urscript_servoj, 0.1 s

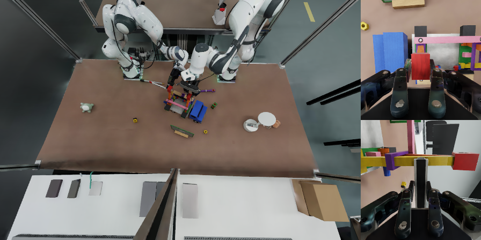R joints 67 27 18 -118 -74 83 60, 308 -93 206, 89 -41 -20, 19 -7 98, 24. L joints -82 1 35 -121 5 136 -26, 429 88 288, 24 -11 -97, -43 -90 0, 29. Camera 877 25 1053, -31 0 -95, -2 100 0
servoj([1.1652, 0.4749, 0.3123, -2.0629, -1.2924, 1.4471, 1.0390]) # right
rq_move(184) # right
servoj([-1.4233, 0.0261, 0.6105, -2.1036, 0.0802, 2.3670, -0.4479]) # left
rq_move(168) # left

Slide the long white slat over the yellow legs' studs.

servoj([1.1719, 0.5144, 0.3022, -1.9940, -1.3070, 1.4395, 1.0042]) # right
rq_move(255) # right
rq_move(255) # left
